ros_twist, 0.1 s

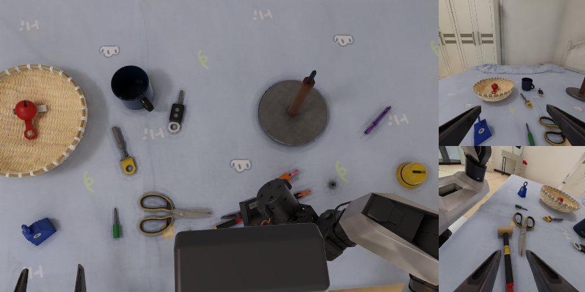R 207 10 87, 7 73 -68, 96 15 25, 38. L 143 333 220, 96 0 -29, 0 -100 2, 94. Camera 168 32 1002, 23 -2 -97, -8 -100 0

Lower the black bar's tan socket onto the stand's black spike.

right_twist: {linear: {x: -0.015, y: 0.055, z: -0.049}, angular: {x: 0.01, y: 0.01, z: 0.23}}
right_gripper: {position: 0.037}
left_twist: {linear: {x: 0.000, y: 0.000, z: 0.000}, angular: {x: 0.00, y: 0.00, z: 0.00}}
left_gripper: {position: 0.094}
